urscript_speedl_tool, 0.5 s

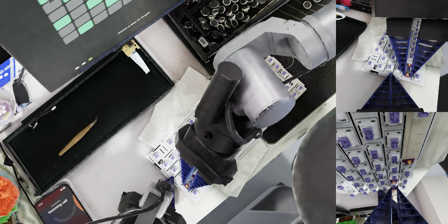R 39 839 42, -24 88 -42, 70 -14 -70, 12. L 5 846 47, 37 56 74, 90 -1 -44, 0. Camera 861, 0 98 21, 100 0 0

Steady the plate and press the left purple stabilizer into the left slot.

speedl(in_tool([0.002, 0.002, 0.002, 0.08, -0.10, -0.06]), a=5) # right
rq_move(255) # right
speedl(in_tool([0.000, -0.001, 0.000, 0.00, 0.00, 0.00]), a=5) # left
rq_move(255) # left
